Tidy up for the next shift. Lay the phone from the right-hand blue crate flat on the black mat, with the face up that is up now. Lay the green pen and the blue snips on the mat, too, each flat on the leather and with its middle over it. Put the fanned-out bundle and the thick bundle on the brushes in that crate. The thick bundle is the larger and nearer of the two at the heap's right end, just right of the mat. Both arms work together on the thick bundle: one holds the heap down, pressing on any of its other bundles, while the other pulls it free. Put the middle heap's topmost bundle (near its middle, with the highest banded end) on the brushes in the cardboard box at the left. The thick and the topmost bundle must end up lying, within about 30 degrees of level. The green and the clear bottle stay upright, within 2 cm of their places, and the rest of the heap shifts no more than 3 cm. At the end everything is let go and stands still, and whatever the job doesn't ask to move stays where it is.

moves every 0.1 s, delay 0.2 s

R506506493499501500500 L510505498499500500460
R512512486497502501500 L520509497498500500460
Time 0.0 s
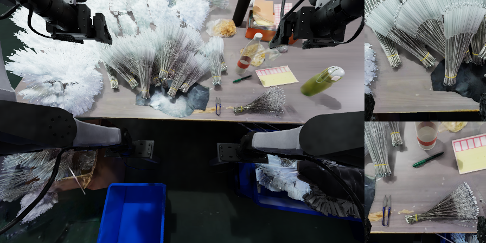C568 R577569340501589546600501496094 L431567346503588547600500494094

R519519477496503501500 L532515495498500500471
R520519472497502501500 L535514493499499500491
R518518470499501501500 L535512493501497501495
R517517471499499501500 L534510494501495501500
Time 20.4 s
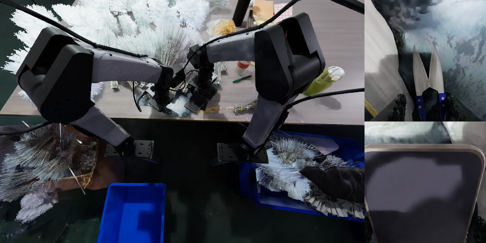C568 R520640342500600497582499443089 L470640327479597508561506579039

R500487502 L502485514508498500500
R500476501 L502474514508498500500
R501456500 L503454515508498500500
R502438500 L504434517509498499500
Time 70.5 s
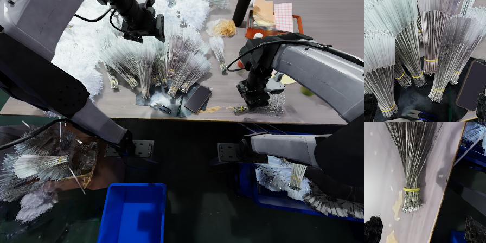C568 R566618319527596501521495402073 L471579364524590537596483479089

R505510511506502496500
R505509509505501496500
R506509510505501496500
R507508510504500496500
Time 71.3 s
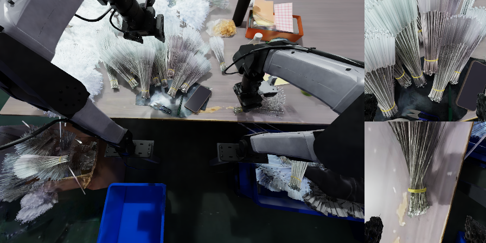C568 R566623321528596502518497402073 L471579364524590537596483479089

R508506508504499496500
R508504508503499496500
R508502507503499496500
R507502507503499496500
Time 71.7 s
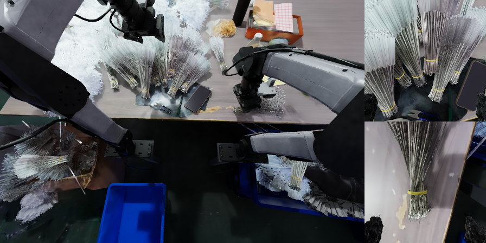C568 R566625321528596502517497402073 L471579364524590537596483479089

R507501507503498496500
R507501507503498496500
R506501506502498496500
R504500504502499497500
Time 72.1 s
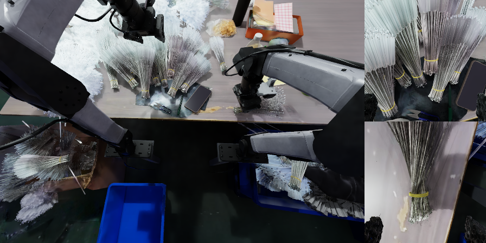C568 R567625322529596503518498402073 L471579364524590537596483479089

R502500502
hold
hold
hold
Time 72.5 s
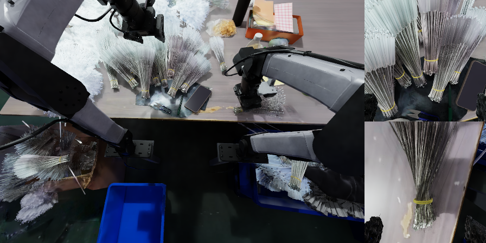C568 R568625323531595505518499402073 L471579364524590537596483479089

hold
R503507501500500500481
R507514502500500500481
R508519503500500500490
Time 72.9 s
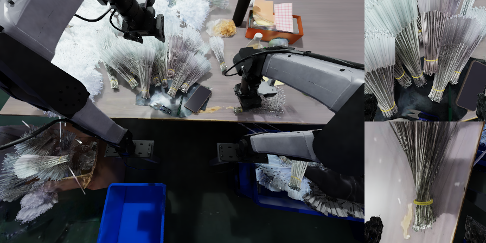C568 R568625323532595505518500402065 L471579364524590537596483479089

R508519505
R506517506
R505515507
R503509506
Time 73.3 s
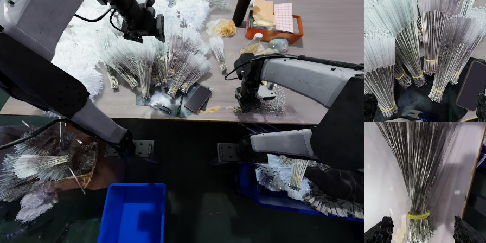C568 R571632322532595504518498402055 L471579364524590537596483479089

R503508506
R502508505
R502508503
R502508502
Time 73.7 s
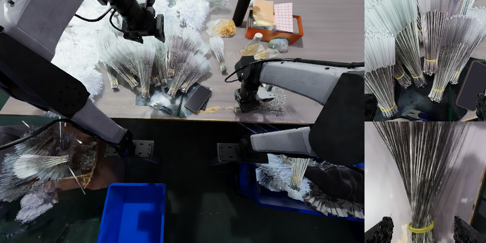C568 R572634323532595505518499402055 L471579364524590537596483479089

R503507503
R503508502
R503508502
R501505502
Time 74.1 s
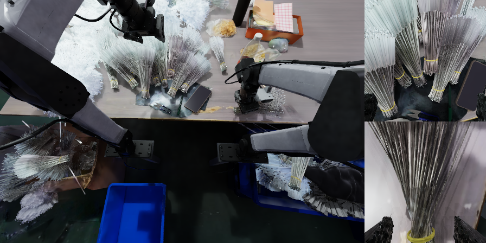C568 R573637323532595505518499402055 L471579364524590537596483479089

R500503503
R500501503
R500501502
R500501501500500501460
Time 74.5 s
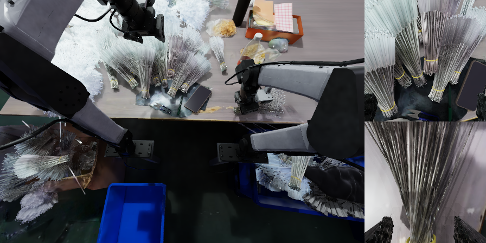C568 R573638324532595505519499402055 L471579364524590537596483479089

R500501501500500501460
R500501501500500501464
R499501501500500501477
R499501501500500501477
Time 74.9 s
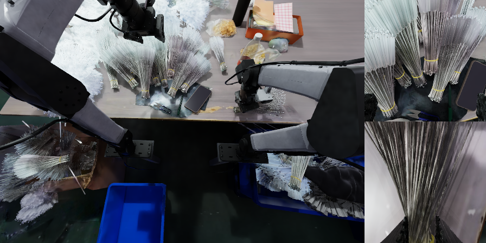C568 R573638324532595505519499402023 L471579364524590537596483479089

R499501501500500501478
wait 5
R499490501
R499480501
R502466499
R504453499
R511443495
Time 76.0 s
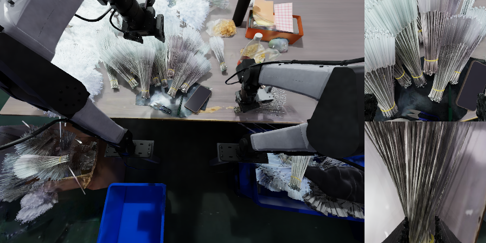C568 R573636324531595504519498402023 L471579364524590537596483479089

R516439489
R522447479499497499490
R525455471498495499490
R528466466498492499490
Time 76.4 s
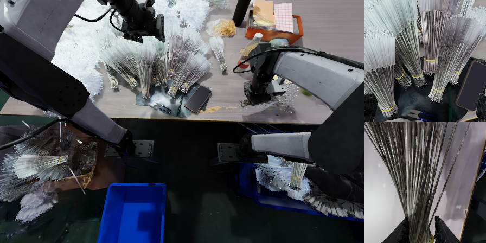C568 R579621324531595507517502401023 L471579364524590537596483479089

R528472466500489499490
R528477469501486498490
R527482470502485498490
R526489470501484498490
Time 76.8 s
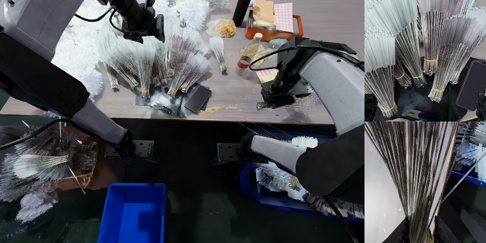C568 R590613314532595507518502402022 L471579364524590537596483479089

R526491471501483499490
R525492474502482499490
R525491478504480498490
R524492480505479497490
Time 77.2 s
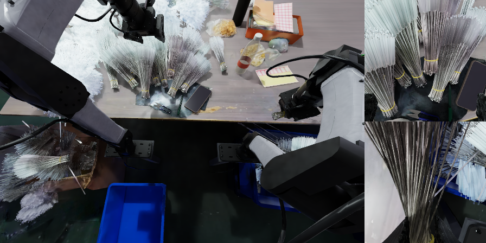C568 R600612301530595507523500403022 L471579364524590537596483479089

R526492483507478495490
R528492485508478493490
R530492485509478492490
R532494486509478491490
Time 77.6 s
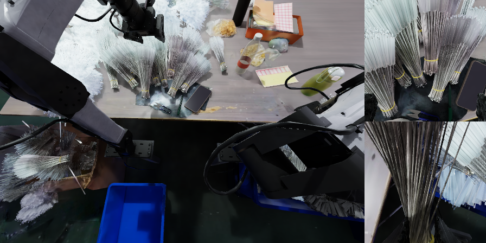C568 R607612288526596508530500405022 L471579364524590537596483479089

R533496485509478491490
R534496485509478489490
R535495484509478488490
R536494483509479487490
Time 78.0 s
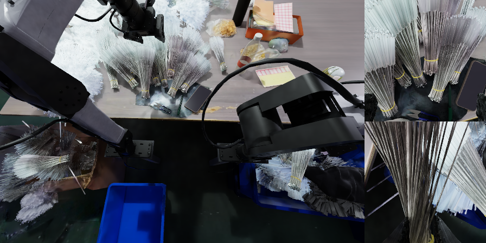C568 R613616276521597514539505408022 L471579364524590537596483479089

R538492481508480486490
R540490480508481484490
R541490478507481483490
R540492477507482484490
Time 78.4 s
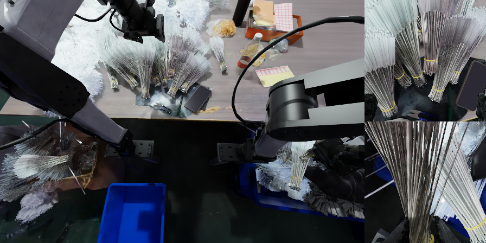C568 R618621266518596521549510413022 L471579364524590537596483479089

R539494476507483484490
R539497477507483485490
R537499477507484485490
R536505480507485485490
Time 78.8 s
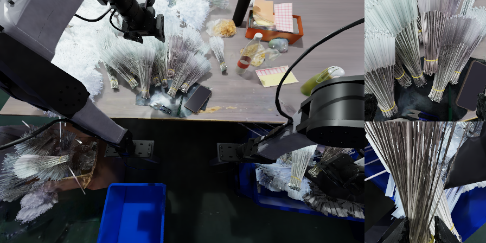C568 R625625254518595526559511420022 L471579364524590537596483479089

R533509482507487486490
R530514489506490487490
R528517493506493487490
R525517499505495487490
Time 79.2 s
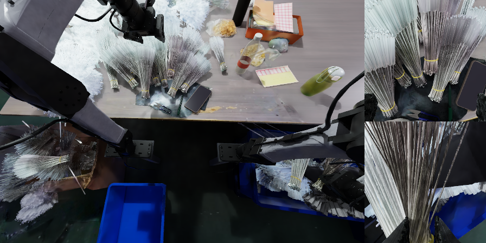C568 R630634245517594531567512426022 L471579364524590537596483479089

R522517503506497488490
R517516508506498490490
R514515511507499491490
R514512511507499491490
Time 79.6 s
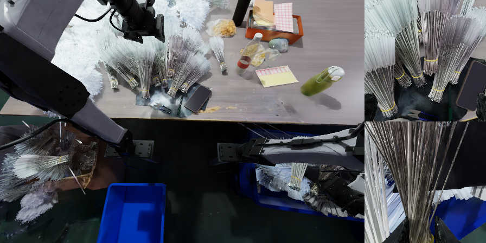C568 R633643242519594530570509429022 L471579364524590537596483479089

R514509511507499492490
R514503511507499492490
R512502511507500493490
R510503511507500494490
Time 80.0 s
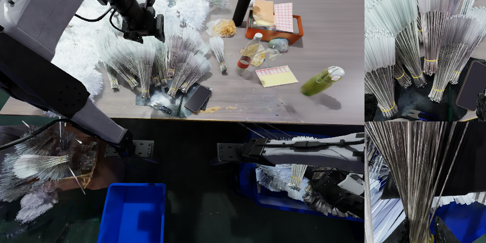C568 R634648242521593530571507429022 L471579364524590537596483479089

R509503511507500495490
R507504511506500496490
R506505511506501496490
R505504510506501497490
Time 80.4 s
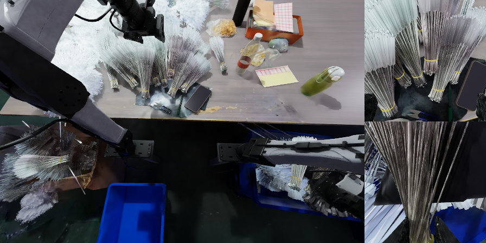C568 R635650242523592531571506430022 L471580364524590537596483479089

R505505510506501498490
R504506510506501498490
R503505510505501499490
R502503509505501499490
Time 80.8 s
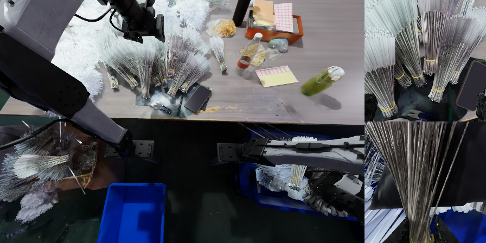C568 R636651242525591532571505430022 L471580364524590537596483479089

R502502509505501499490
R502502509505501499490
R502502509505501499490
R502501509505501500490
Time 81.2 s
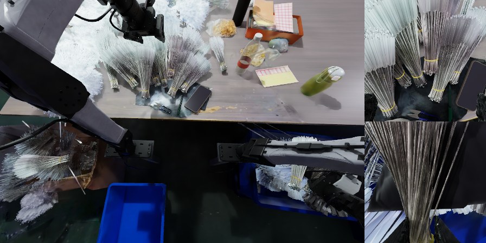C568 R636651242525591532571505430022 L471580364524590537596483479089

R501501509505501500490
R500500507504501500490
R500499505503501500490
R499499504
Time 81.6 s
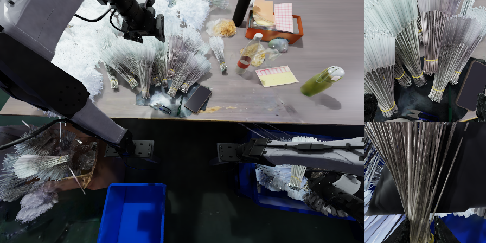C568 R636652243526590534571506430022 L471580364524590537596483479089

R499499503
R499499503
R500499502
R499499502
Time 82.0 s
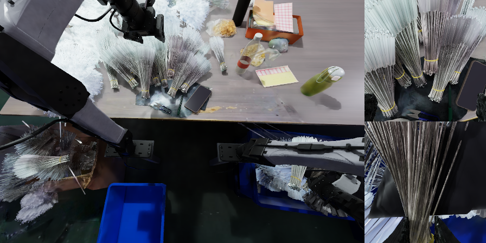C568 R636652244526590535570507429022 L471580364524590537596483479089

hold
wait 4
R500499501500500500525
R500499500500500500525
R500499500500500500520
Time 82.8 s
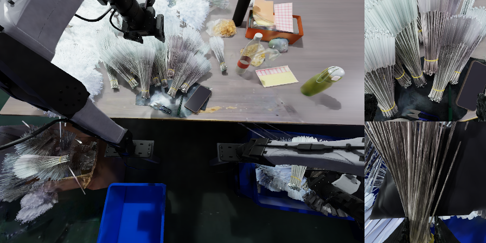C568 R636652244526590535570507429025 L471580364524590537596483479089

hold
hold
hold
hold
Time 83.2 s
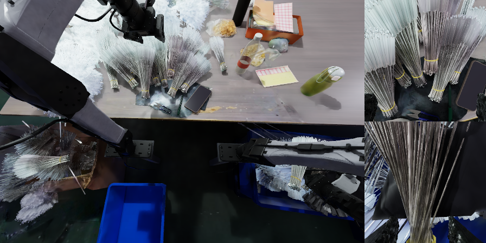C568 R636652244526590536570508429045 L471580364524590537596483479089

hold
R498489495
R495480491
R493463486
R493448480498499498500
R496433481497498497500
R495427487497497498500
